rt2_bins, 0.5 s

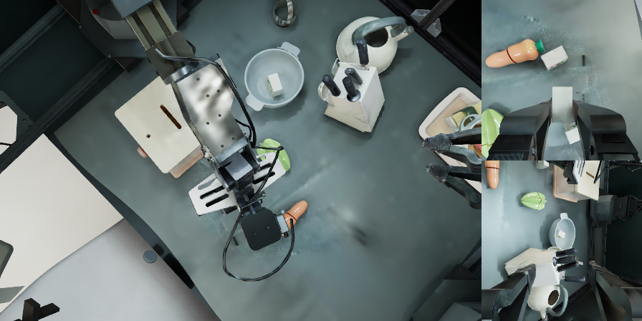R 99 -129 265, -15 75 -64, 2 65 76, 55. L -120 14 89, -18 -31 -93, -94 34 7, 21. Camera -123 10 713, 9 9 -99, 70 -72 0

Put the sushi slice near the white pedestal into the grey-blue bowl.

0 128 128 128 128 127 128 30 165 150 134 131 127 129 255
